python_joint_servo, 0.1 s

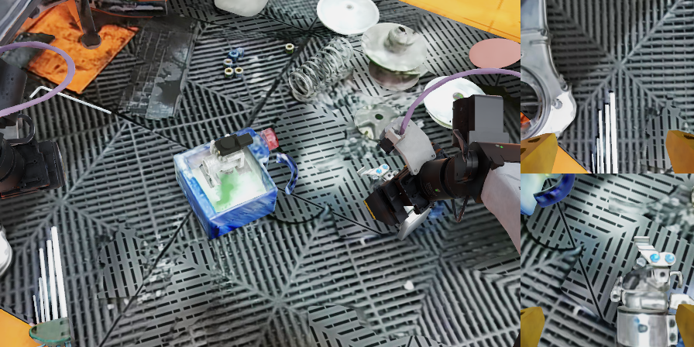R joints -5 108 84 -41 -24 -39, 450 -278 119, 42 38 -83, 65 -76 -2, 86. L joints -9 104 99 -64 -10 -22, 419 269 192, 38 11 -92, 26 -97 -1, 73. Camera 5 -12 854, 54 -7 -84, -4 -100 5
right.servo_j([-0.082, 1.890, 1.471, -0.713, -0.423, -0.678])
right.gripper.move(0.086)
left.servo_j([-0.166, 1.819, 1.732, -1.113, -0.170, -0.392])
left.gripper.move(0.073)

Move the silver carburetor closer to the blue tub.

right.servo_j([-0.189, 1.884, 1.421, -0.698, -0.454, -0.771])
right.gripper.move(0.087)
